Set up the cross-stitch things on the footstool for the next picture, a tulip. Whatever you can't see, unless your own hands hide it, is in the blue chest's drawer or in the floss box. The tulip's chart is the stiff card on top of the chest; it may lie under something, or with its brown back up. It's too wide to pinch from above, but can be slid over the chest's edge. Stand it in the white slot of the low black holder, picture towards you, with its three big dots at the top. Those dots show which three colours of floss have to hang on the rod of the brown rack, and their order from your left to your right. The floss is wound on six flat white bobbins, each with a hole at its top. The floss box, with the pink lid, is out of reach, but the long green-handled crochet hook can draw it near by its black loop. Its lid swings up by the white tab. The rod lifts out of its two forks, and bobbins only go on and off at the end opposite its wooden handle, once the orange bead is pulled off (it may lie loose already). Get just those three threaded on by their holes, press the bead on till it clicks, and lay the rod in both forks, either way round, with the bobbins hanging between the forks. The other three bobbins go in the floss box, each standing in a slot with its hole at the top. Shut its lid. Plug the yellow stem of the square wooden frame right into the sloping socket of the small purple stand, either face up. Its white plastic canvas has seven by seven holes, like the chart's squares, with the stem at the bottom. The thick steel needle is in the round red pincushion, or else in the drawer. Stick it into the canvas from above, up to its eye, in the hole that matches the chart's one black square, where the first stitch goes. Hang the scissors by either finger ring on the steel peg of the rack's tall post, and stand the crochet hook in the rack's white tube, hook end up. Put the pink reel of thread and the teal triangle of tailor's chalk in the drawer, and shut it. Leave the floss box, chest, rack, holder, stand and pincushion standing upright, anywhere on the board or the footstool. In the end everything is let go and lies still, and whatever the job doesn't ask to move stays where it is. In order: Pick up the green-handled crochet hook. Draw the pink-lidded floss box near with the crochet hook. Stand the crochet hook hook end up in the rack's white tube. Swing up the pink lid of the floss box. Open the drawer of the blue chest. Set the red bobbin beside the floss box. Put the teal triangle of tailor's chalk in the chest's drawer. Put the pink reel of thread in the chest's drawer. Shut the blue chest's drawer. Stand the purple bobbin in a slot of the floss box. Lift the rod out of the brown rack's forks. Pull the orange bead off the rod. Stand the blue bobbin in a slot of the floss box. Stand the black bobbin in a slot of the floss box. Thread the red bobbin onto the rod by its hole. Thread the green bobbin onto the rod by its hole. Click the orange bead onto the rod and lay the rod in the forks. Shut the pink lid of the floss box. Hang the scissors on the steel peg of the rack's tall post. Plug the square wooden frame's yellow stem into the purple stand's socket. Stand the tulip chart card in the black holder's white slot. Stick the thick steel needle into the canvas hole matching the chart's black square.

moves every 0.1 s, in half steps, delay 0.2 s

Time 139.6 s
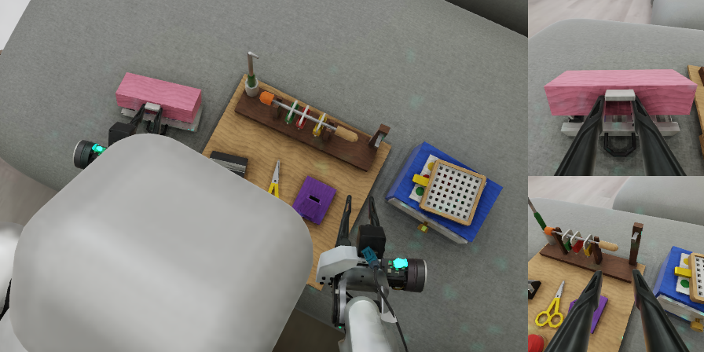C581 R534714276509535593600499490025e538697194 L461738315526527592596495474028e427705247

hold
hold
L501486509496500501500
L504474517492500503500
L502490518474502508500
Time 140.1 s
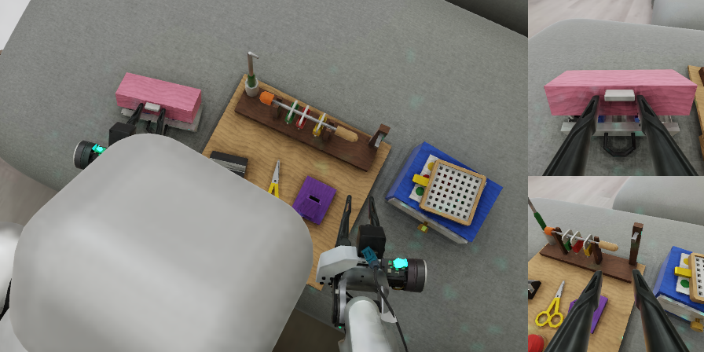C581 R534714276509535593600499490025e538697194 L461738315526528592597494475032e427705247

L504510517456504512500
L500514500474502508500
L498516482
L498522475
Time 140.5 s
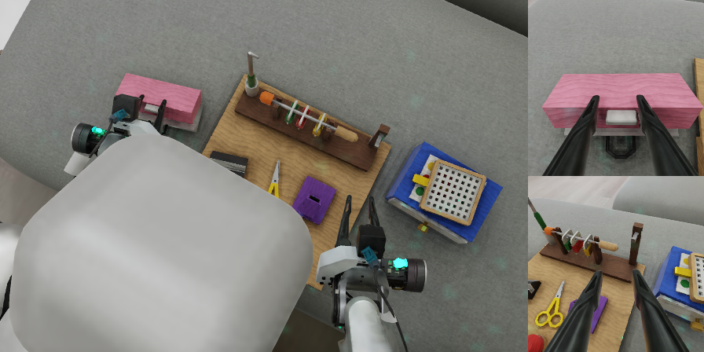C581 R534714276509535593600499490025e538697194 L462737318525548584597495475032e425705250

L500520481
L500516486
L500514488
L500510493
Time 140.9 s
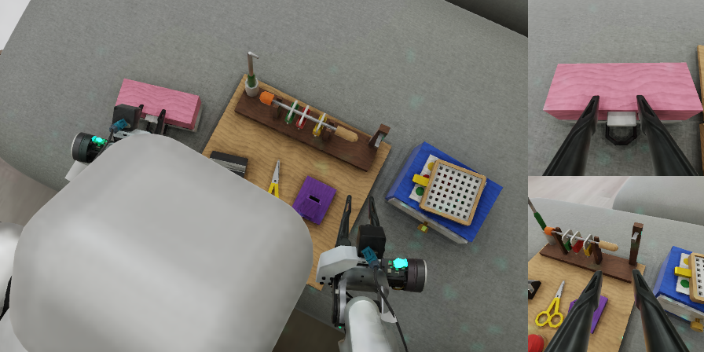C581 R534714276509535593600499490025e538697194 L461741315524549584597495475032e425705249

L502504496
L497492488
L493480478
L489474476
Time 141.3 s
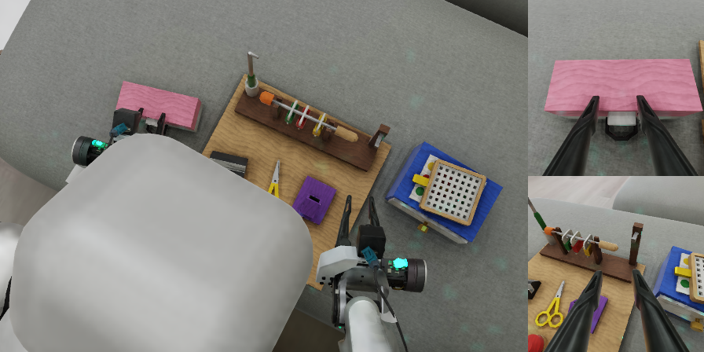C581 R534714276509535593600499490025e538697194 L461741313525549583597494475032e424705247

L489474476
L493486486
L498498497e505500490
Le507502493
